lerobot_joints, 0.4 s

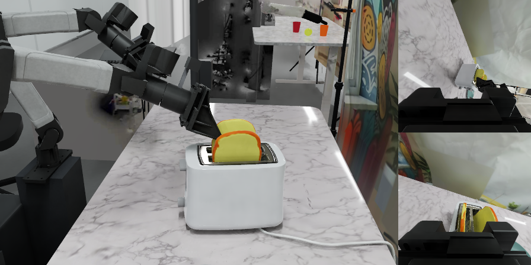R joints 35 116 99 -10 26 -1, 510 46 200, 91 11 -39, 20 -96 20, 30. L joints 30 68 69 -44 39 -45, 307 249 271, 81 -26 -53, 40 -40 82, 30. Camera 557 -775 561, -9 91 -40, 99 10 0
{"right_j1.pos": 35.2, "right_j2.pos": 115.8, "right_j3.pos": 99.5, "right_j4.pos": -9.5, "right_j5.pos": 26.1, "right_j6.pos": -0.5, "right_grip.pos": 41, "left_j1.pos": 29.6, "left_j2.pos": 67.6, "left_j3.pos": 68.6, "left_j4.pos": -43.9, "left_j5.pos": 39.1, "left_j6.pos": -44.8, "left_grip.pos": 40}

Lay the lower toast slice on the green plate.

{"right_j1.pos": 35.1, "right_j2.pos": 116.7, "right_j3.pos": 100.8, "right_j4.pos": -8.4, "right_j5.pos": 25.8, "right_j6.pos": -0.9, "right_grip.pos": 22, "left_j1.pos": 29.6, "left_j2.pos": 67.6, "left_j3.pos": 68.6, "left_j4.pos": -43.9, "left_j5.pos": 39.1, "left_j6.pos": -44.8, "left_grip.pos": 41}
